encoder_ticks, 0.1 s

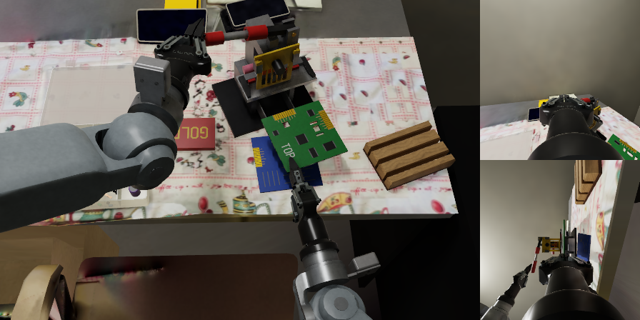R joints -64 61 -7 102 116 30 -13, 529 -116 74, 99 14 -1, -1 1 -100, 4. L joints 141 54 -92 -100 -99 -18 -42, 705 38 274, 94 -30 -17, -30 -95 1, 4. Camera 111 13 876, 47 -3 -88, -7 -100 0
1315,2743,1969,3207,3362,2391,1895,4,3654,2659,1001,908,921,1838,1565,4

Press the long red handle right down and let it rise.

1337,2751,1974,3200,3360,2387,1907,0,3654,2659,1001,908,921,1838,1565,3
